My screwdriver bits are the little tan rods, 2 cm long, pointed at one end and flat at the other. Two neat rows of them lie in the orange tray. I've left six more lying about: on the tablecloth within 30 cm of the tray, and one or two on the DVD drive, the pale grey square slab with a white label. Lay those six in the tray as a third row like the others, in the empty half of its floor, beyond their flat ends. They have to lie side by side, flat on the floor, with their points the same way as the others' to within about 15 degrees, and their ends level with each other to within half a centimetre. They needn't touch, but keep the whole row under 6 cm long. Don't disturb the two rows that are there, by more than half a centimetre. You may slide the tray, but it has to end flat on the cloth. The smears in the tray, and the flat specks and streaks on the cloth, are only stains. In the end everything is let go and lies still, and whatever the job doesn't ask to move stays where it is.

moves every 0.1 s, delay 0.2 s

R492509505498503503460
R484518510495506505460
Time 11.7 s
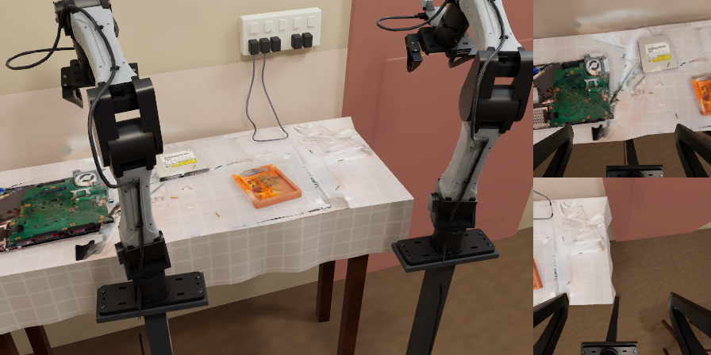C536 R592633536489588546598501520098 L418635499492590543598499521098

R468536515490511509460
R456549519487516512462
R449556516486521513472
R448556513487525513490
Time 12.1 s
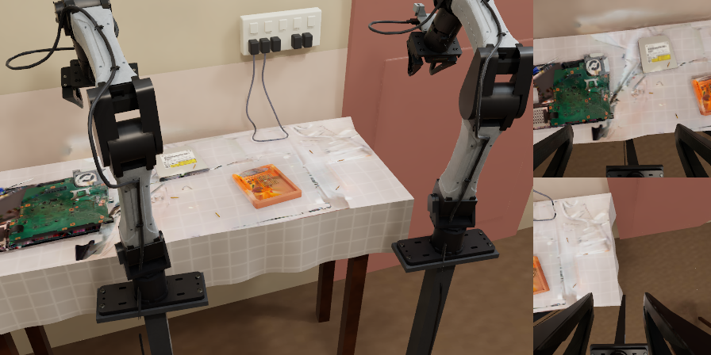C536 R583642539486591539598509515031 L418635499492590543598499521098

R448553506489527511500
R448552501489528510500
R448553493489529508500
R450554488489529507500
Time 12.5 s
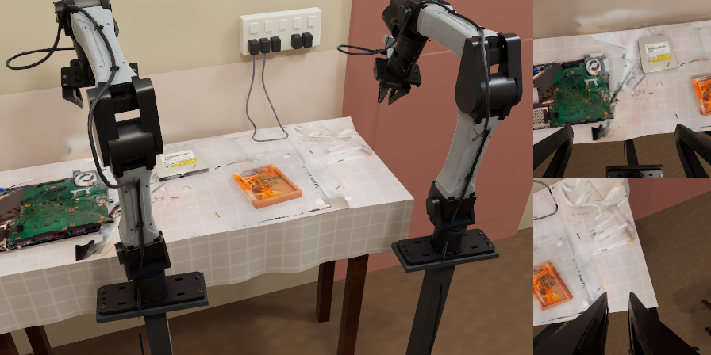C536 R565661539482595526598520494022 L418635499492590543598499521098

R454554482490529505500
R459554478490529504500
R467551478491527501500
R475549478491524499500
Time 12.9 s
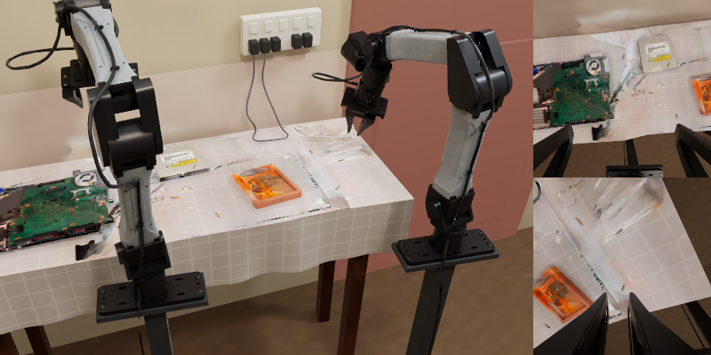C536 R549679532483597517593522470022 L418635499492590543598499521098

R484543482493520497500
R491539484493517495500
R498530489495513494500
R502525492495509494500
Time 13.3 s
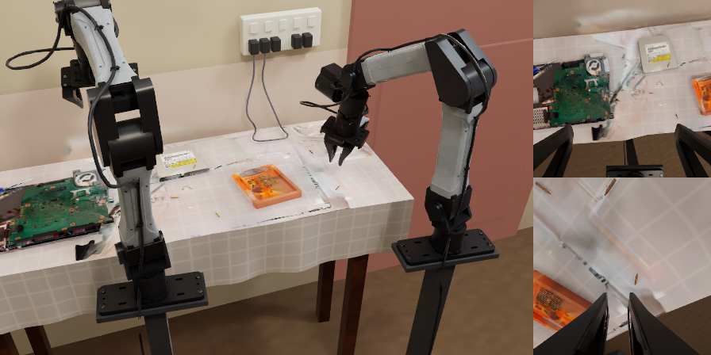C536 R541692525486598511587517454022 L418635499492590543598499521098

R505516494497506495500
R506510495498504495500
R506506495498502495500
R506506495498501495500
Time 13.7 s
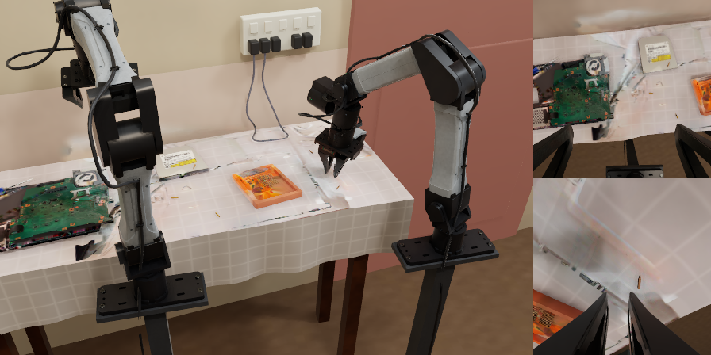C536 R540698524489599509583514446022 L418635499492590543598499521098

R507506495498501495500
R507505495499500496500
R506504495499500496500
R507504495499500496500
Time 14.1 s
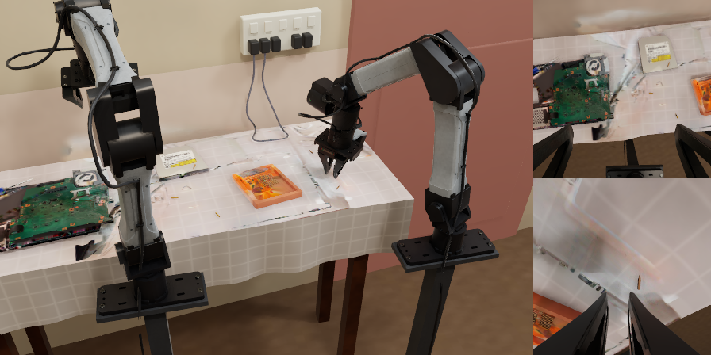C536 R540699524489599509583514445022 L418635499492590543598499521098

R507504495498500495500
R507504494498500495500
R507504494498500495500
R507504494498500495500
R507504494498500495500
R507504494498500495500
R506504495498500496500
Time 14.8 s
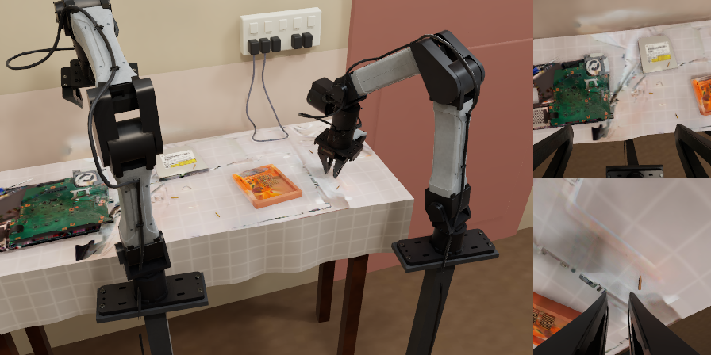C536 R540699524489599509583514445022 L418635499492590543598499521098

R505503496499500497500
R504501498
R503501498
R503501498
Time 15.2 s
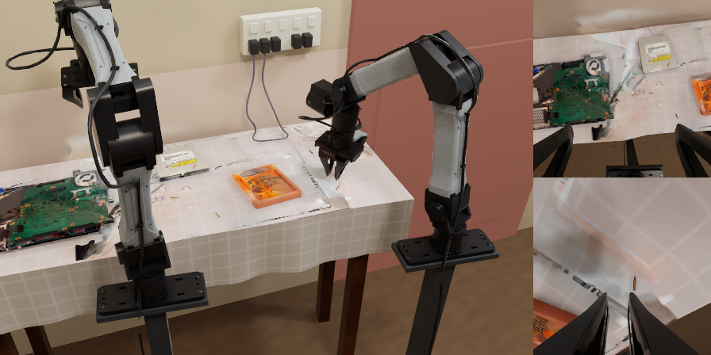C536 R541699523492599508583511446022 L418635499492590543598499521098

R503501498
R502501498
R502501498
R502501498
R502501498
R502501497
R504508492495499497500
R505513487492498496500
R505516486490498496500
R504516488491498496500
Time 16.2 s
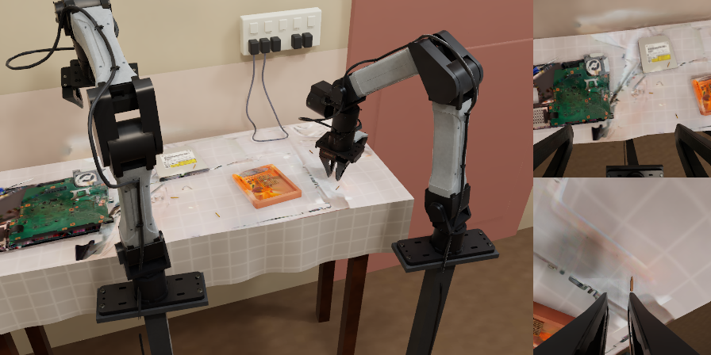C536 R542701522494600506583508445022 L418635499492590543598499521098

R503513490492498497500
R502511492494499498500
R501509493495499499500
R500508494495499499500
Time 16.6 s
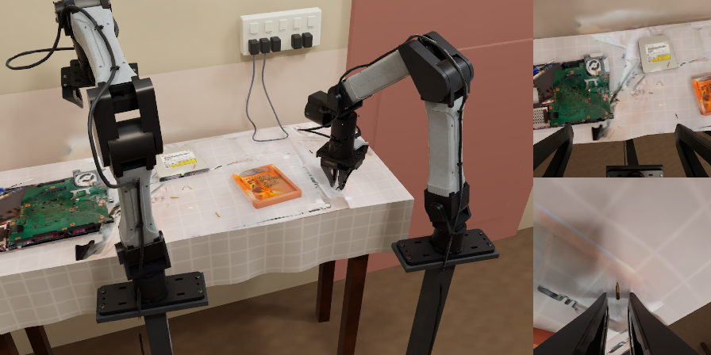C536 R544706519500600499584499445022 L418635499492590543598499521098

R501509494495499499500
R501511493494499499500
R502513492494499498500
R502513492494499498500
R502513493494499498500
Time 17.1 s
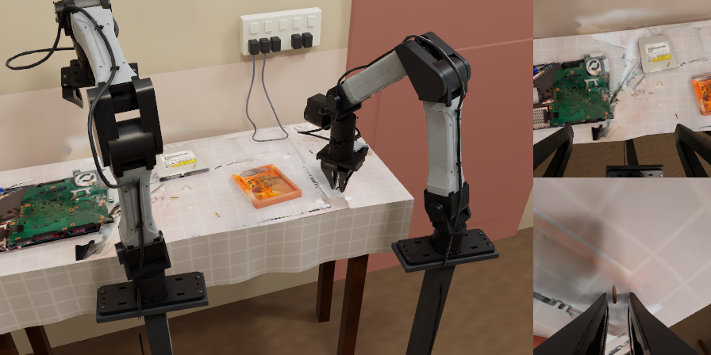C536 R544706519501600498584498445022 L418635499492590543598499521098

R502513493494499498500
R502513492494499499500
R502513492495499499500
R502513492495499499500
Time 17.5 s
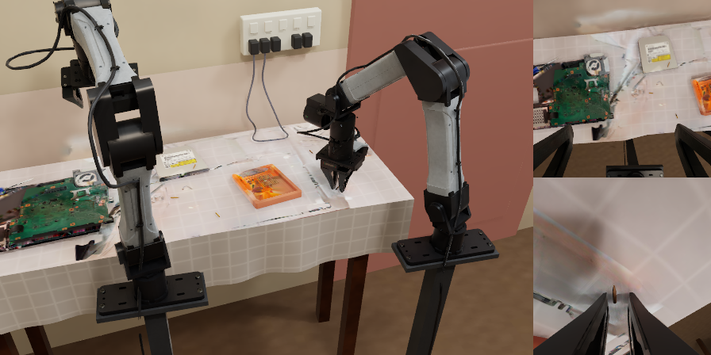C536 R544706519501600497584498445022 L418635499492590543598499521098

R502513492495499499500
R502513492495499499500
R502513493495499499485
R502513493495499499485
R505513491494499498493
R508512488493499496500
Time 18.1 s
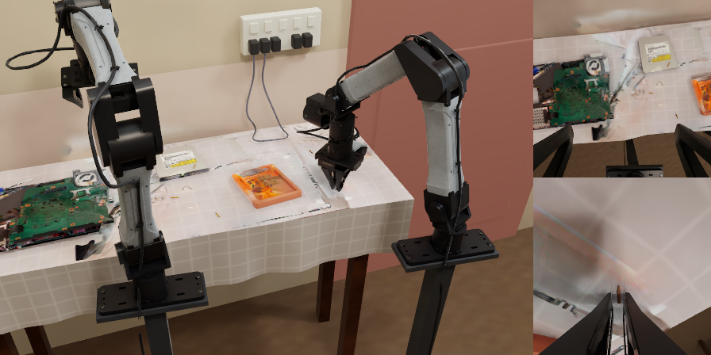C536 R542706520499600499584500445004 L418635499492590543598499521098

R508512488493499496500
R508512488493499496500
R508512489493499496496
R508512489493499496500
R508512488493499496500
